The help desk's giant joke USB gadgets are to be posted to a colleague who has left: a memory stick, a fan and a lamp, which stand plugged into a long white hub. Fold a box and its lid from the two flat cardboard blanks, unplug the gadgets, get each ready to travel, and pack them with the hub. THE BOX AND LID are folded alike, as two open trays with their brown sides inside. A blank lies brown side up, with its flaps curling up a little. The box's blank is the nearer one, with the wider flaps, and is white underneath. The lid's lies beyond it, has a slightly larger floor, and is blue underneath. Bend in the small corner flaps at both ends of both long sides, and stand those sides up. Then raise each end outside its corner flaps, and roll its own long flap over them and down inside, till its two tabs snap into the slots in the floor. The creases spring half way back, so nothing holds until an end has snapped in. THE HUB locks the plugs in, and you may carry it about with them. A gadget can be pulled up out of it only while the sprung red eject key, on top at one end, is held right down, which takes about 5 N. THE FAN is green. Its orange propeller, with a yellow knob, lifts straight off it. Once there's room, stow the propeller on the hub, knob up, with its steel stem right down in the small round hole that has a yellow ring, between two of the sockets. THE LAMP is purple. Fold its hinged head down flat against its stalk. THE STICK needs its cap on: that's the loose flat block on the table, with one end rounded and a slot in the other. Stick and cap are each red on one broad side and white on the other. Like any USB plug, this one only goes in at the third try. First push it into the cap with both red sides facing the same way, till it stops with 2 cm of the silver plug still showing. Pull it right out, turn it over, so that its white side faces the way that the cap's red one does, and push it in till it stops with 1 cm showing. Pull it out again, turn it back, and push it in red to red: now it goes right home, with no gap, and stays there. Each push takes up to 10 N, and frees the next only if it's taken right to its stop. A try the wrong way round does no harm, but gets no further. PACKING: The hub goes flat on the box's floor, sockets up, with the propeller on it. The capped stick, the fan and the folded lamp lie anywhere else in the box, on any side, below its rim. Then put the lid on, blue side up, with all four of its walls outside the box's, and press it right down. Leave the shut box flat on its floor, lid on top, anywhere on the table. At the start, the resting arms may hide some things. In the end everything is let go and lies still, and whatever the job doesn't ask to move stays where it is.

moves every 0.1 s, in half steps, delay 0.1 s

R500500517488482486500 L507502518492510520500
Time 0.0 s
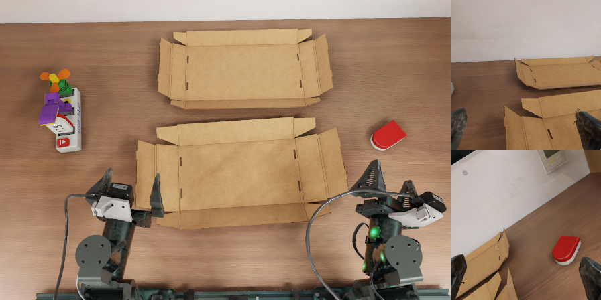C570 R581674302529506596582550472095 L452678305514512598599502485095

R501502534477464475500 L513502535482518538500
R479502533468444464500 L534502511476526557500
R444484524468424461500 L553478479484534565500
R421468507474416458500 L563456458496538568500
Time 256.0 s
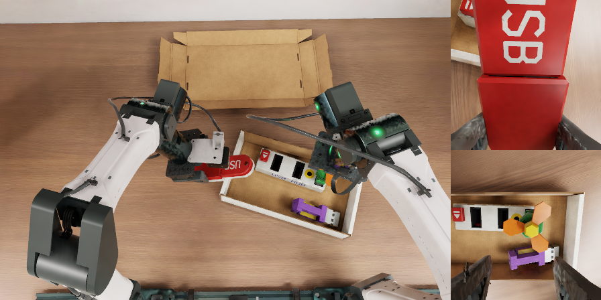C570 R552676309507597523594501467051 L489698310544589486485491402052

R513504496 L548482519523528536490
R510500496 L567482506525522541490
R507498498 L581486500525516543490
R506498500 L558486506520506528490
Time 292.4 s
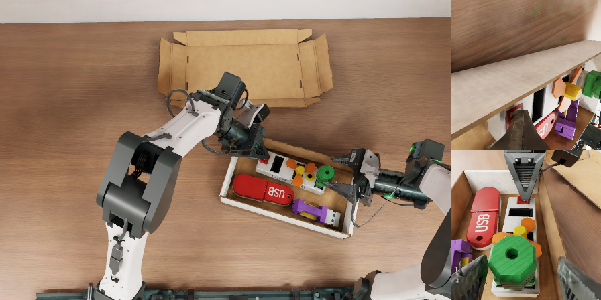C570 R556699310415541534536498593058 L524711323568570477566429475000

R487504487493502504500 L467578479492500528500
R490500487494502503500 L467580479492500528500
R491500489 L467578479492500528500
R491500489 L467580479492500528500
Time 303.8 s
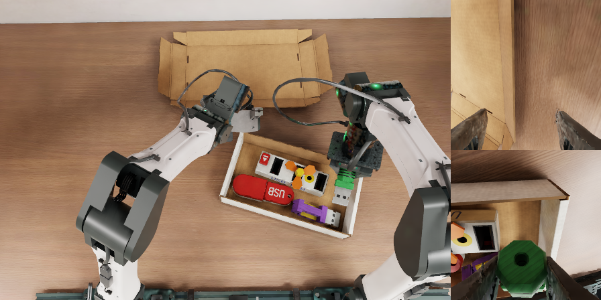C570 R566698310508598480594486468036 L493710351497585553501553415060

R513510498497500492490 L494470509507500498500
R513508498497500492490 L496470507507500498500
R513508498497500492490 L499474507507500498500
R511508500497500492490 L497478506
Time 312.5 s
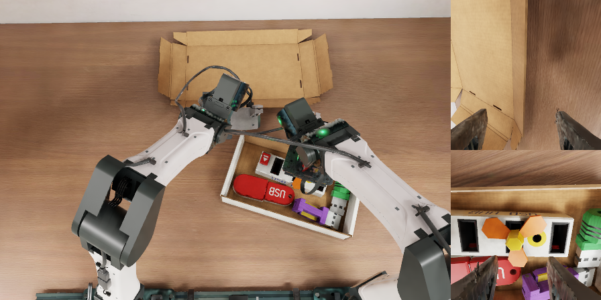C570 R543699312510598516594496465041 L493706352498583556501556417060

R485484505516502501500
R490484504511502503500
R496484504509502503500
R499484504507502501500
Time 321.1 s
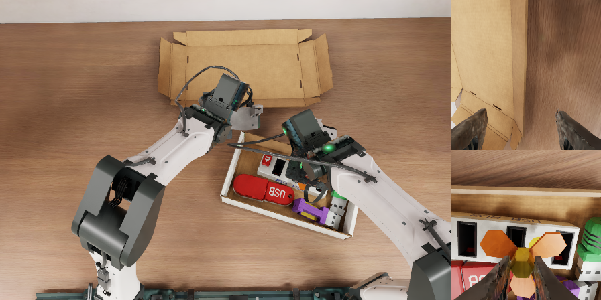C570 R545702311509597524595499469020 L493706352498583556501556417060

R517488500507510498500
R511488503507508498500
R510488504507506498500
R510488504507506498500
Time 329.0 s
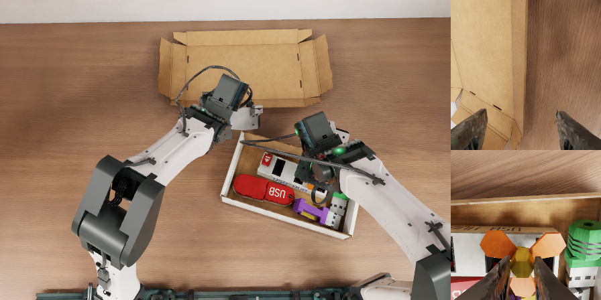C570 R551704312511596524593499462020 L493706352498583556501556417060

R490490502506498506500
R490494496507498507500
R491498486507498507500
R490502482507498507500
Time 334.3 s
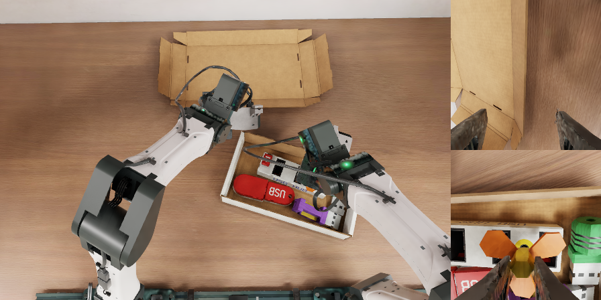C570 R550702310506595532593507463020 L493706352498583556501556417060

R501524501490500496500
R501520499493500496500
R500516497494500497500
R501518499493500496500
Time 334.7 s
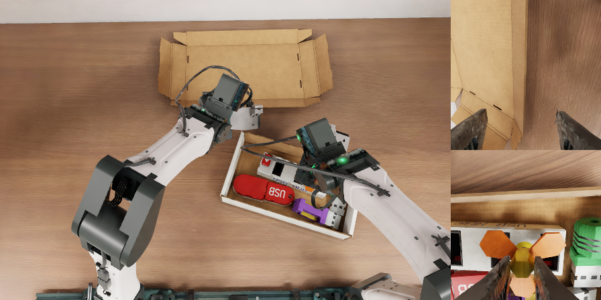C570 R550703311507595529593505463020 L493706352498583556501556417060

R503524500491500494500
R501524499491500494500
R503526497490502496500
R504532496489502495500
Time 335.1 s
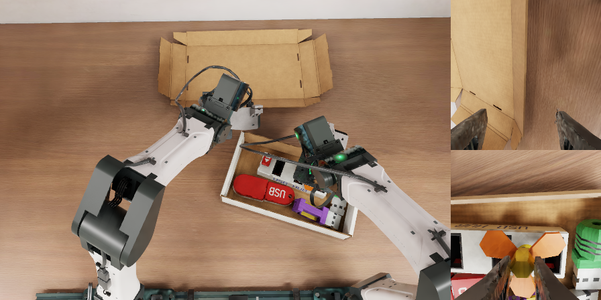C570 R549704312507596528593504463020 L493706352498583556501556417060

R504532493489502495500
R505534489489502495500
R507532484489502495500
R507532484489500495500
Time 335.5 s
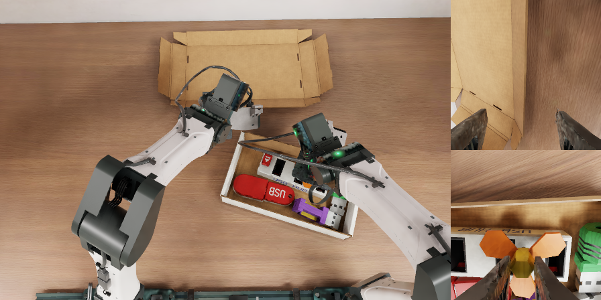C570 R549704313507596528593504463020 L493706352498583556501556417060

R507532484489500495500
R508532483489500495500
R508532483489500495500
R507532484489500495500
R507532484489500495500
R507526487489500495500
R507522487489500495500
R504516490489500495500
R503510491489500495500
R503504494490500496500
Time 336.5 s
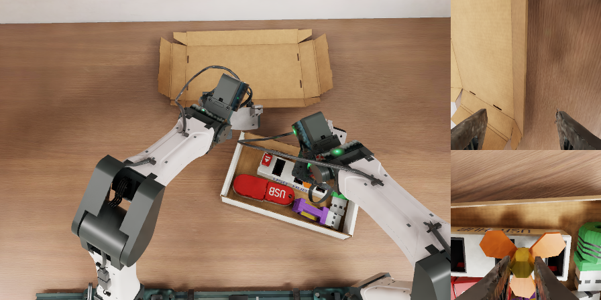C570 R549704312509596526593502463020 L493706352498583556501556417060

R500498500494500497500
R500496503
R500496503
R503502494500500500500
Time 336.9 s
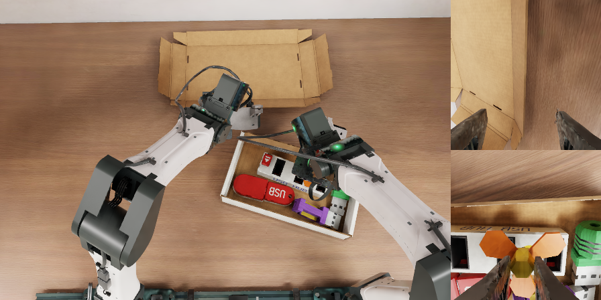C570 R549702313509596525593501463020 L493706352498583556501556417060

R505508489504500501500
R507512484
R511514474504500501500
R511520472504500501500
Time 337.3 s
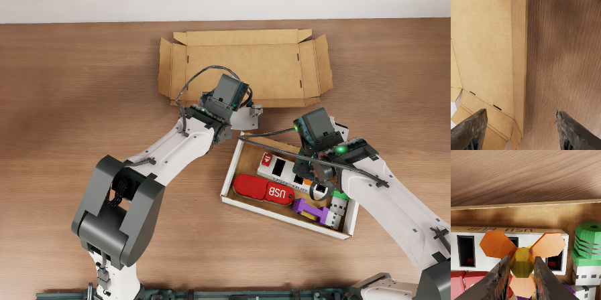C570 R548700313507595529593504463020 L493706352498583556501556417060

R511520472
R508520477
R507522481
R507522484
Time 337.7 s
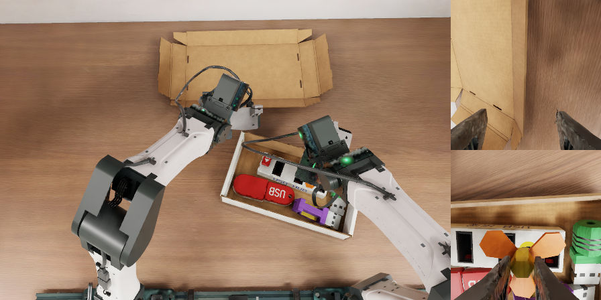C570 R549700311506594532593507463020 L493706352498583556501556417060

R505522486
R505520486
R505520486
R505520486
R505520486
R507520484
R505520486
R504516487
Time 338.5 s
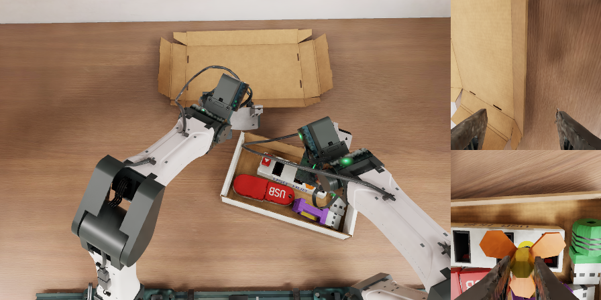C570 R549701311506595532593506463020 L493706352498583556501556417060

R504514490
R504514490
R504514490
R504514490
R504514490
R503510491
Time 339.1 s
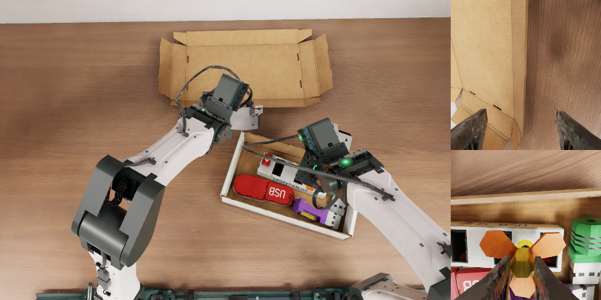C570 R550701310506595531593506463020 L493706352498583556501556417060

R501506496
hold
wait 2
R500504500
R499508501
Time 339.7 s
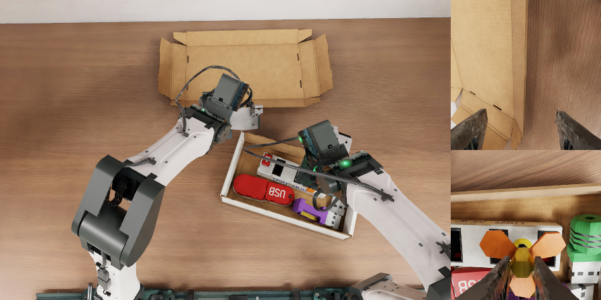C570 R550702310507595530593506463020 L493706352498583556501556417060

R500510503497500497500
R501514501494500497500
R500516503493500496500
R500516503493500496500
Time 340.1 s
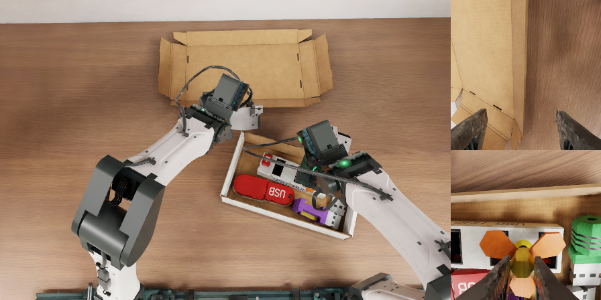C570 R550703310507595530593505463020 L493706352498583556501556417060

R500510506
R500504506
R500510508496500496500
R500514508493500496500
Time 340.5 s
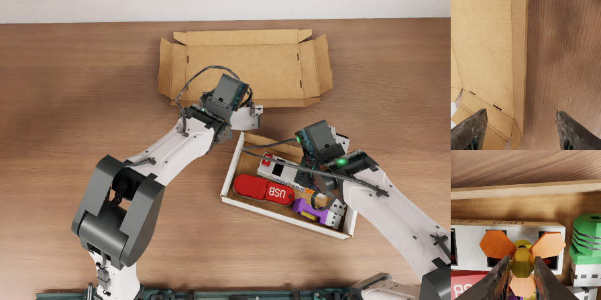C570 R550705310507596528593504463020 L493706352498583556501556417060

R502512507493500496500
R500510508494500494500
R500510511496500496500
R500508511496500496500
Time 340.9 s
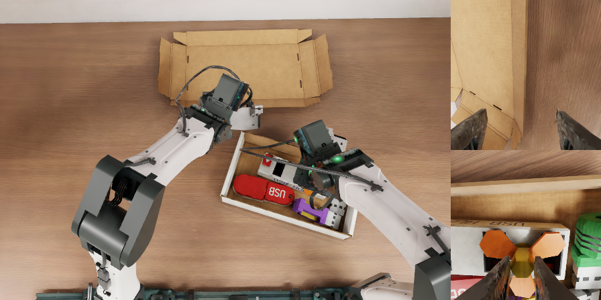C570 R550708309508597525593502463020 L493706352498583556501556417060

R500502511
R500502511
R500502511
R502502510
R500502508
R502502510
R502502510
R500502508
R502502510
R502502510
R500502508
R500502511
R500502511
R499502510
R500500508
R500500506
R500500503497500497515
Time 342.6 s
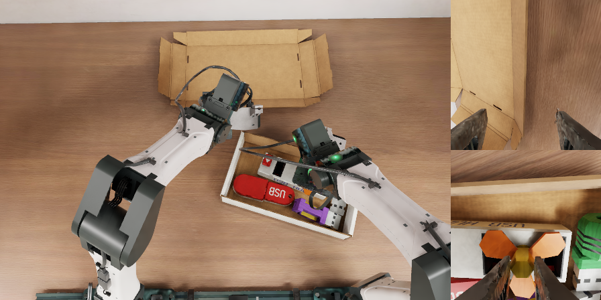C570 R550708310508597524593501463020 L493706352498583556501556417060

R500500500497500497515
R500500500497500497509
R501500501
R501472501
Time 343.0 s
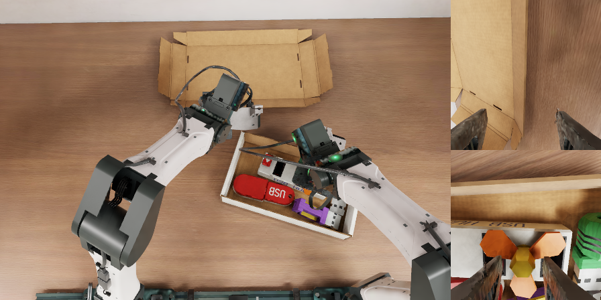C570 R549708309508597524593501463034 L493706352498583556501556417060

R501448501
R500422508
R500408517510500501500
R518424501503498506500
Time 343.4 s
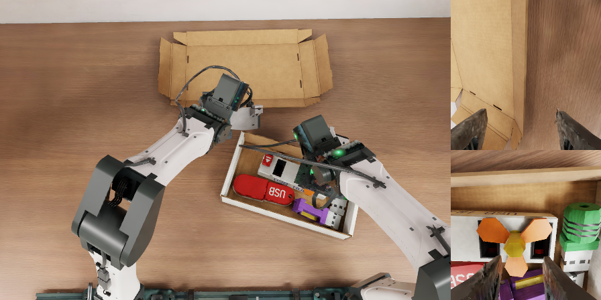C570 R551702307510598519593498463034 L493706352498583556501556417060

R538444487493498507500
R553468471486494509500
R556480465485490510500
R550488465485486510500
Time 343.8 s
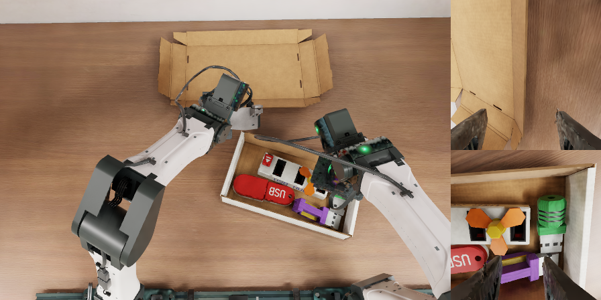C570 R558695303508599515592498461034 L493706352498583556501556417060

R533496471486486509500
R528504468485486507506
R528506468485486507506
R528504468486488506500
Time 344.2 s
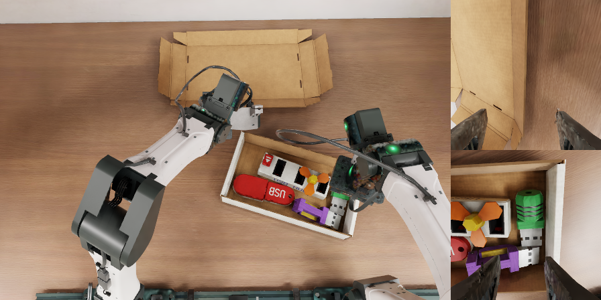C570 R564693299504599510593500463038 L493706352498583556501556417060

R524502473489490506500
R518502476489490506500
R515502479492492506500
R514502480492492506500
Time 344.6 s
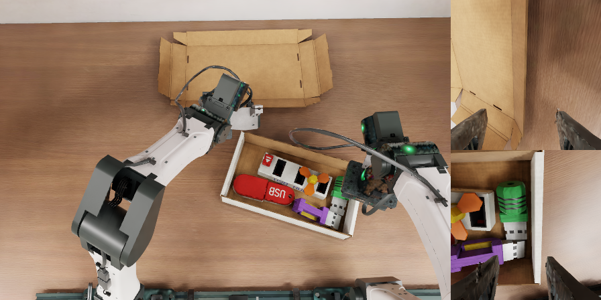C570 R569694296503600505594499465039 L493706352498583556501556417060

R512502479492492506500
R512502479490494504500
R510502481492494503500
R505502486494494503500
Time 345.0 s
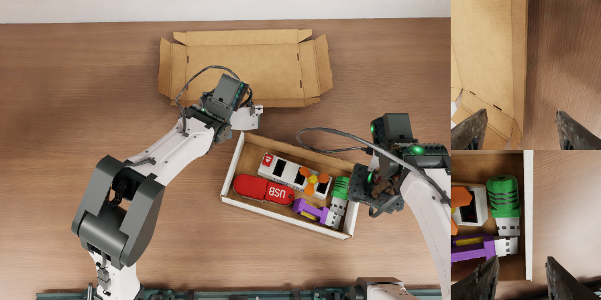C570 R571694294501600502594499466039 L493706352498583556501556417060

R503502489494496503500
R501502490494496503500
R501502490496498504500
R501502490496498504500
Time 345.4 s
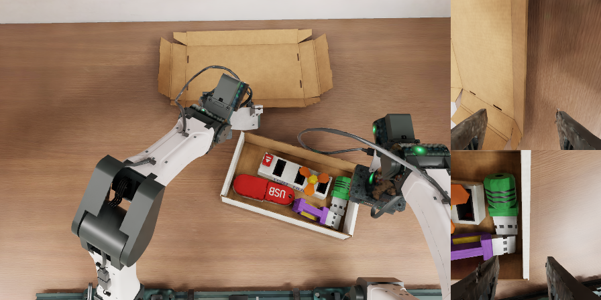C570 R572694294501600502595499467039 L493706352498583556501556417060

R501502490494498503500
R500500492494498503500
R500500492
R500500492
R500500492
R498500493
R498500493
R500500494
R498500493
R500500492
R500500494
R498500493
R498500493
R500500494
R500500494
R498500493
R498500493
R500500494
R498500493
R498500493
R500520494497496503500
R499538499497494503500
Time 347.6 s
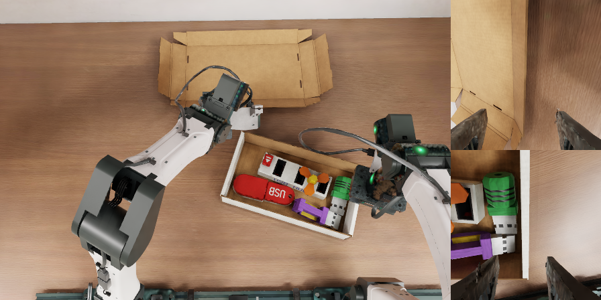C570 R572694293501600501595499467040 L493706352498583556501556417060

R499534496494494503500
R499532496494496503500
R499536496494496503500
R497540494494496503500
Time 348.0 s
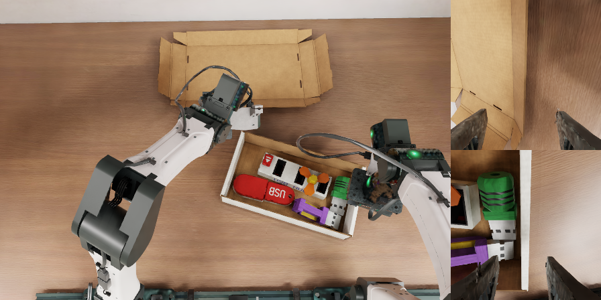C570 R572700294501600502595500468040 L493706352498583556501556417060

R498528493493496502500
R498524493494498503500
R499522496
R500524494494498503500
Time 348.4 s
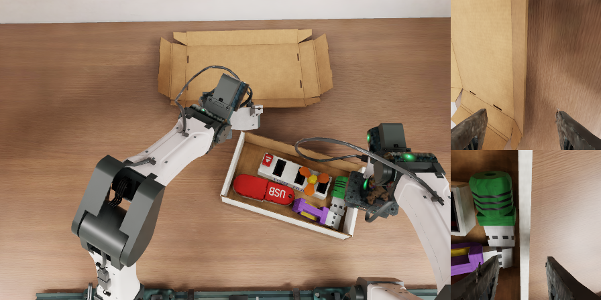C570 R572703294501600502595500469040 L493706352498583556501556417060

R499524496494496503500
R499526496494496503500
R498526493494498503500
R498518493494498503500
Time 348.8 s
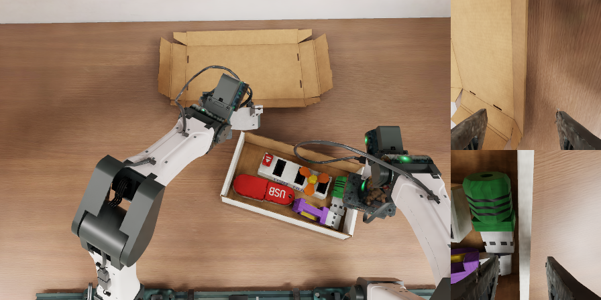C570 R572706294501600502595500469040 L493706352498583556501556417060

R498512493494498503500
R499508496494498503500
R499508496494498503487
R499508496494498503487
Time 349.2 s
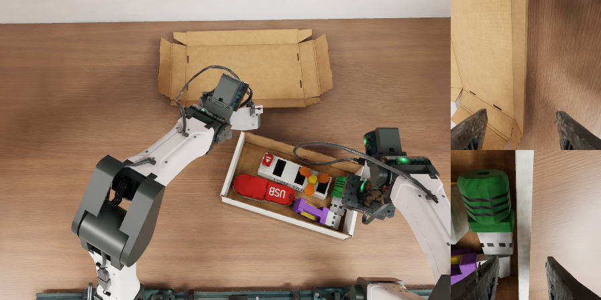C570 R572707293501600501595500469037 L493706352498583556501556417060

R499506496496498501493
R499506496
R499504499
R499504499
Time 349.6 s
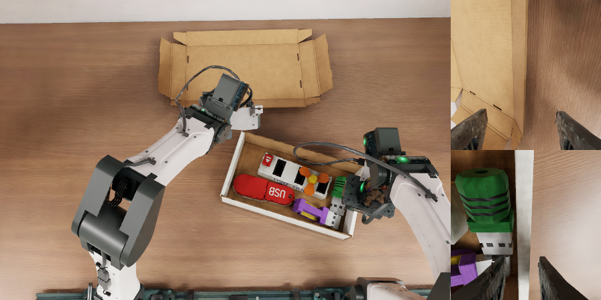C570 R572707293501600501595499469027 L493706352498583556501556417060

R499504499497498503485
R499504499497498503485
R499504499497498503493
R500504497
